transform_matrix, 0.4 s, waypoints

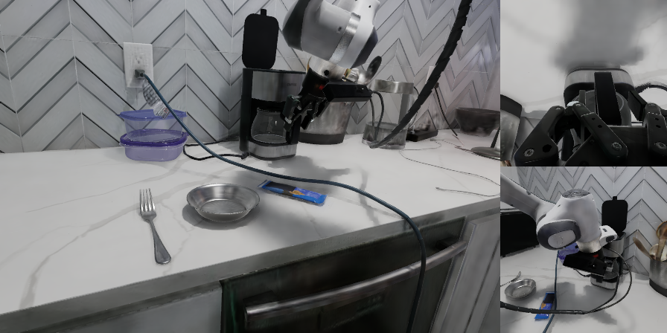R 675 -237 107, 45 3 -89, -4 100 1, 55. Camera 49 325 262, 79 -53 -32, -54 -84 6
matrix: -0.892 -0.042 0.451 0.675 -0.033 0.999 0.027 -0.237 -0.452 0.009 -0.892 0.107; gripper: 0.055

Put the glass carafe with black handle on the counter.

matrix: -0.882 -0.041 0.469 0.679 -0.036 0.999 0.019 -0.239 -0.469 0.000 -0.883 0.108; gripper: 0.015
